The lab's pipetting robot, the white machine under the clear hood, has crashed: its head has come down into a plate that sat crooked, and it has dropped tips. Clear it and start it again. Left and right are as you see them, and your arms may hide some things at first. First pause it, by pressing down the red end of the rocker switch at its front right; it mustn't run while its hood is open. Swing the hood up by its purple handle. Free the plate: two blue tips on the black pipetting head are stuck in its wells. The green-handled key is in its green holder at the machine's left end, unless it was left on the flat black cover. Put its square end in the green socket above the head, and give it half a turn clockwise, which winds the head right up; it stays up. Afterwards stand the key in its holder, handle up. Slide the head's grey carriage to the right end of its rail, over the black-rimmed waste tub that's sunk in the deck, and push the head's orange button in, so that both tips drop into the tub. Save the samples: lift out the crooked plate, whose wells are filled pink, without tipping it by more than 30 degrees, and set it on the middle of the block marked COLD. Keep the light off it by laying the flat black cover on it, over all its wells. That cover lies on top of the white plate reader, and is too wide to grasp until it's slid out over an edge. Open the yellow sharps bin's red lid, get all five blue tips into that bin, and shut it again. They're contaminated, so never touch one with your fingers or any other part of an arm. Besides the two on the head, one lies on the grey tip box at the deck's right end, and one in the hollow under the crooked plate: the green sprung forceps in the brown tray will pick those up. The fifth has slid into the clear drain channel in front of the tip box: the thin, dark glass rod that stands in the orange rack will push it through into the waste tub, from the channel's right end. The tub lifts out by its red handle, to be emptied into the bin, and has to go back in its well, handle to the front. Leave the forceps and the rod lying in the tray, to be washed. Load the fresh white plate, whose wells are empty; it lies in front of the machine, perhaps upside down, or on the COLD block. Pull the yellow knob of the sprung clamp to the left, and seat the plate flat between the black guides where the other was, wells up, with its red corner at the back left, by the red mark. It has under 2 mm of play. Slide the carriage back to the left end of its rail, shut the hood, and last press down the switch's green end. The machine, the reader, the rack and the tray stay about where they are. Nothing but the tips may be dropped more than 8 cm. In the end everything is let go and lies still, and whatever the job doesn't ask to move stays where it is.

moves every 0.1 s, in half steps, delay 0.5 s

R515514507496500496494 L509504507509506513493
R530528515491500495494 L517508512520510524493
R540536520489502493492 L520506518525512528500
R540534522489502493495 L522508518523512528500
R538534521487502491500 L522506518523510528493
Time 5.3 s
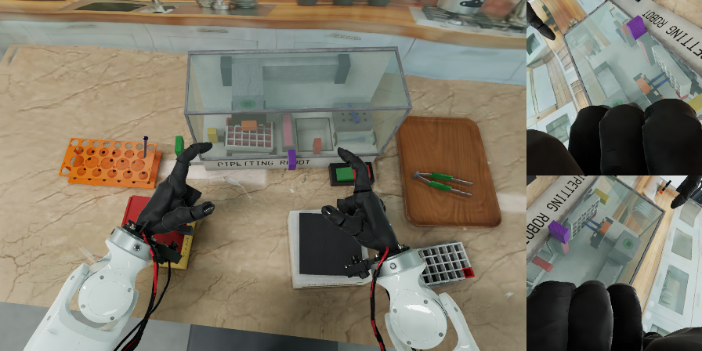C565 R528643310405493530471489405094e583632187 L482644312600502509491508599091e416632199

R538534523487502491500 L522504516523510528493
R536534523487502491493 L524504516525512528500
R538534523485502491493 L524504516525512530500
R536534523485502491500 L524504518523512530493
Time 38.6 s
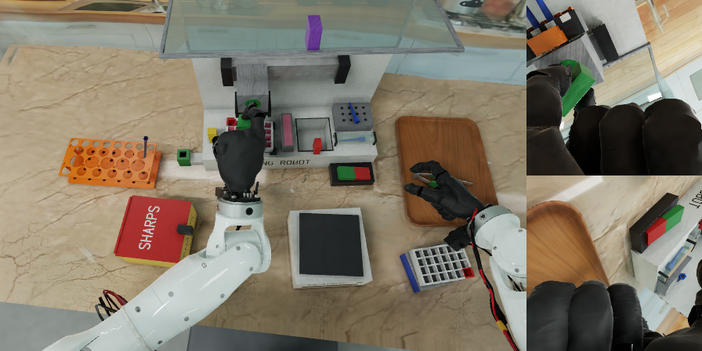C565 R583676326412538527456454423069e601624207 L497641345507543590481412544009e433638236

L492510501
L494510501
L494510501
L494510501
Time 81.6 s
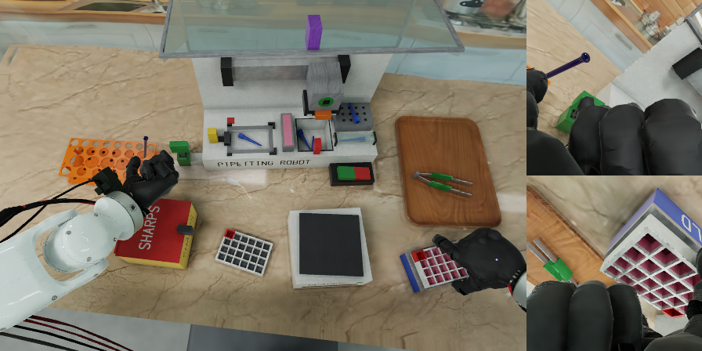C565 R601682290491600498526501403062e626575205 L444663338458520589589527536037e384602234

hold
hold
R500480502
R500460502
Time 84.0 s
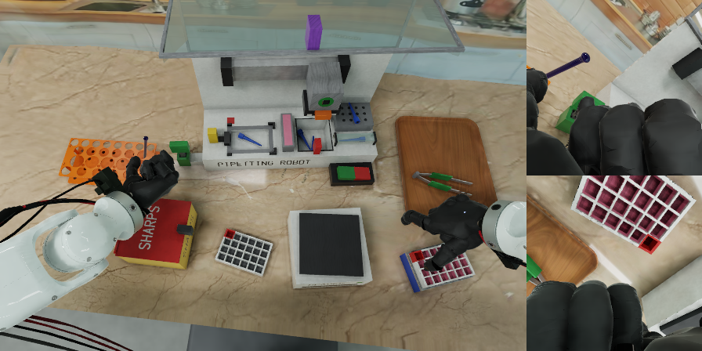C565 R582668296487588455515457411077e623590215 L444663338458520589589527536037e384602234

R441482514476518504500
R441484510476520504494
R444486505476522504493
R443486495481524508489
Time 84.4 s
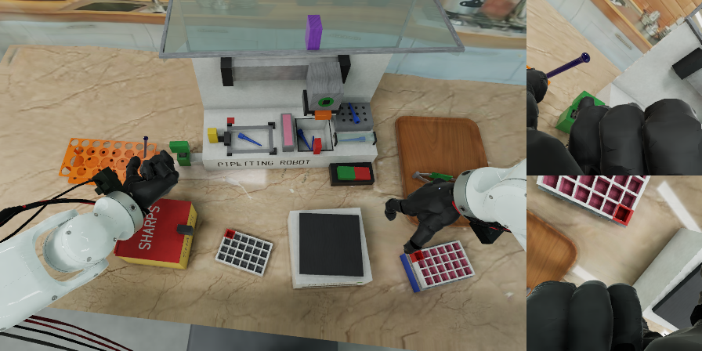C565 R572664300480577439508439421066e617601227 L444663338458520589589527536037e384602234

R445488489485526509492e497494510
R448492481489528511483e509490493
R456498478495528511486
R455504474499526514500
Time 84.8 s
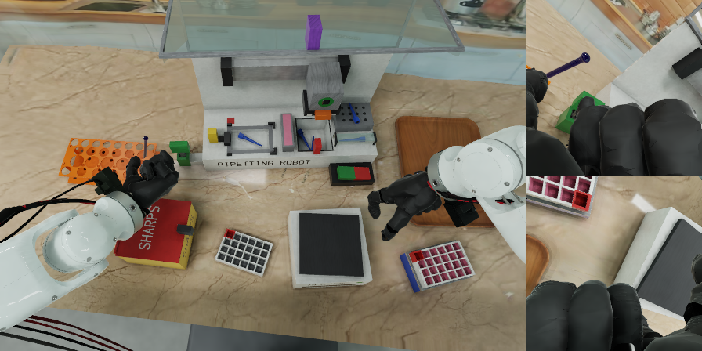C565 R562661301470566431499427431062e612605235 L444663338458520589589527536037e384602234

R453508470500526516500
R474508480499514510500
R478510484499508508500
R471510491501512512500
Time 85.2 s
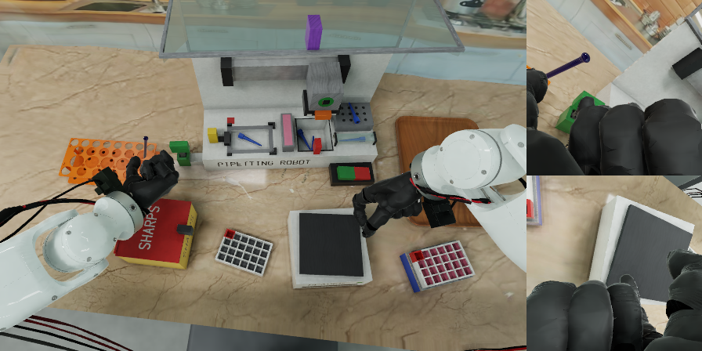C565 R550659299451556433492421440039e610605237 L444663338458520589589527536037e384602234

R471512487501512512500
R485508489501508506500
R487506493500504504500
R486506497501504506500
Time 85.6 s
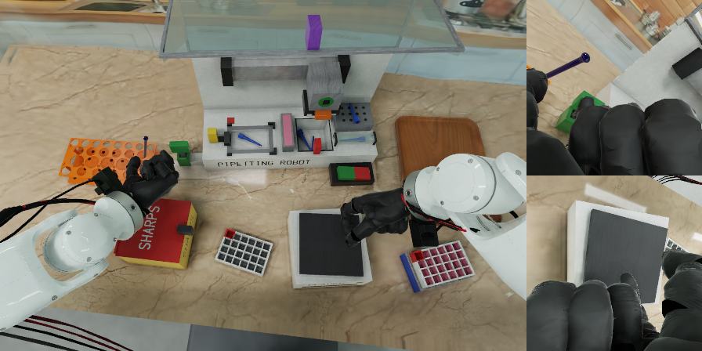C565 R542660295437551441491420441036e612607230 L444663338458520589589527536037e384602234

R484508496499504506500
R484506496499504506500
R484504498499504506500
R484506498
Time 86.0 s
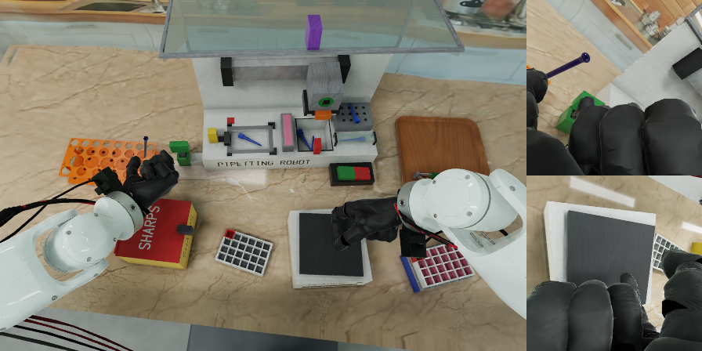C565 R538661293431547445492420441036e612609227 L444663338458520589589527536037e384602234

R486506499500504504500
R492504499
R496502496
hold
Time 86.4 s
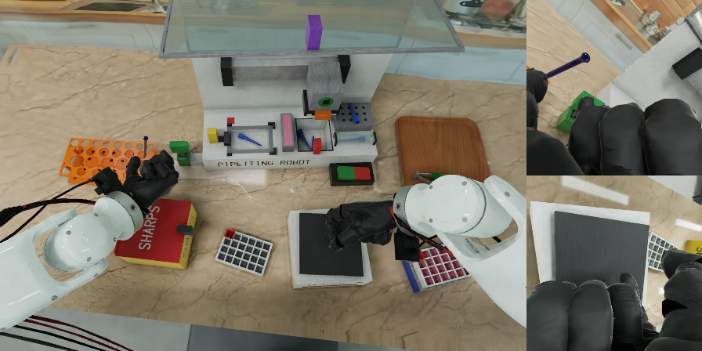C565 R535662293427544447494419441036e611611226 L444663338458520589589527536037e384602234

hold
hold
R498518500
R496536500498498500500
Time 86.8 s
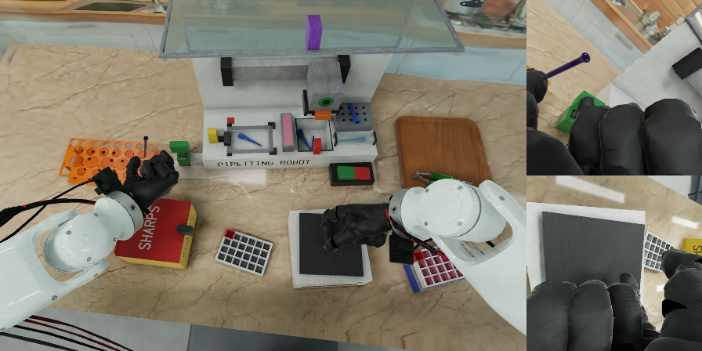C565 R533663292426543448495419441036e611612225 L444663338458520589589527536037e384602234

R498538496
R498528496
R516514498
R532510497
R546510496
R550510495
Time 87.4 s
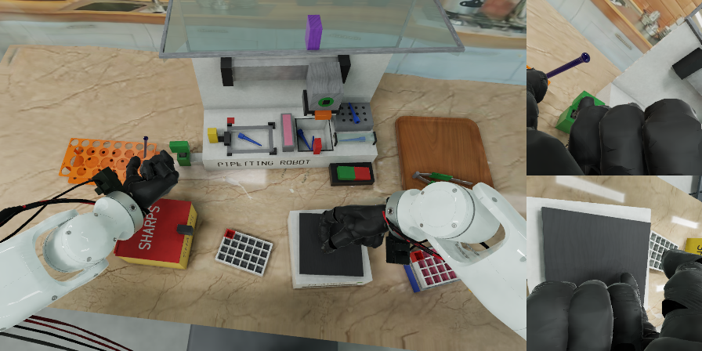C565 R533667293426542448495419441036e610613225 L444663338458520589589527536037e384602234

R548510495
R548510495
R546510496
R542510496
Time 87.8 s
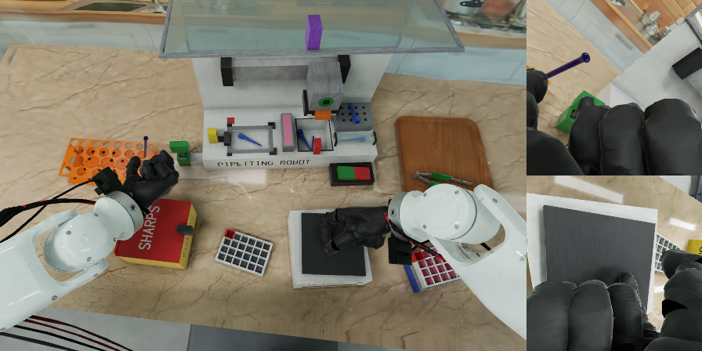C565 R535668293426542447497420441036e610613224 L444663338458520589589527536037e384602234

R536510495
R524494496
R514476495
R504478498
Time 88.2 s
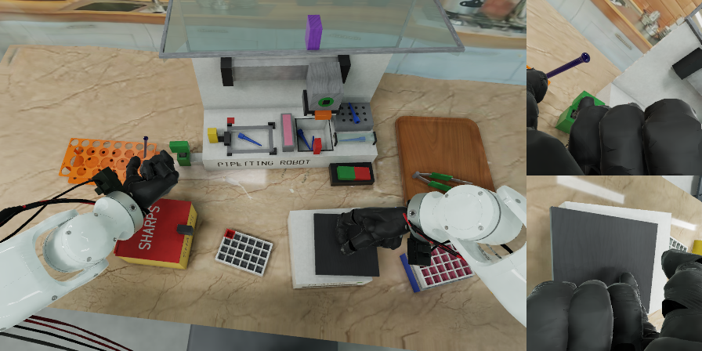C565 R544668292426542448497420441036e613609222 L444663338458520589589527536037e384602234

R502490502
hold
hold
R523488510490502501500
